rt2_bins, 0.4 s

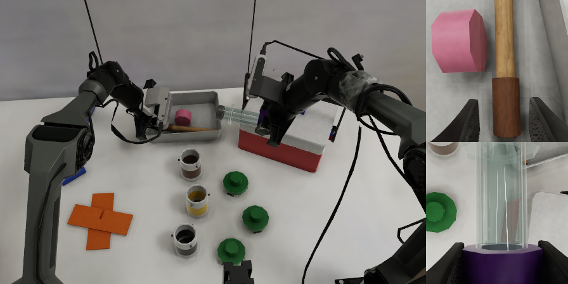R 356 -135 199, 31 35 -88, 92 -35 19, 46. L 504 94 39, 8 -46 -88, -96 20 -19, 31. Camera -211 34 919, 58 -6 -81, -10 -99 0

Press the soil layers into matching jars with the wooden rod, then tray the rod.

0 147 140 129 126 124 131 255 125 135 145 128 128 128 175
